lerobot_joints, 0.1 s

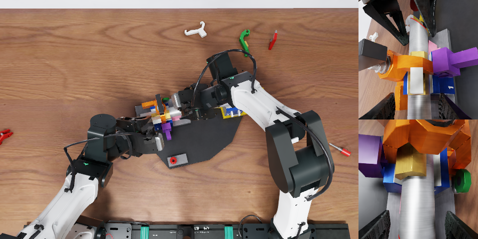R joints 22 118 78 -32 -44 -79, 359 14 69, -4 72 -69, 96 23 18, 50. L joints -13 70 23 10 25 68, 297 108 111, 61 -57 -54, -74 -16 -66, 40. Camera 41 24 908, 32 0 -95, 0 -100 0
{"right_j1.pos": 21.5, "right_j2.pos": 117.8, "right_j3.pos": 77.8, "right_j4.pos": -32.1, "right_j5.pos": -43.9, "right_j6.pos": -79.4, "right_grip.pos": 53, "left_j1.pos": -13.3, "left_j2.pos": 69.7, "left_j3.pos": 22.8, "left_j4.pos": 10.1, "left_j5.pos": 24.9, "left_j6.pos": 68.0, "left_grip.pos": 42}

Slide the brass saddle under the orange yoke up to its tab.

{"right_j1.pos": 21.5, "right_j2.pos": 117.8, "right_j3.pos": 77.8, "right_j4.pos": -32.1, "right_j5.pos": -43.9, "right_j6.pos": -79.4, "right_grip.pos": 53, "left_j1.pos": -13.6, "left_j2.pos": 71.0, "left_j3.pos": 23.1, "left_j4.pos": 10.9, "left_j5.pos": 24.7, "left_j6.pos": 66.9, "left_grip.pos": 28}
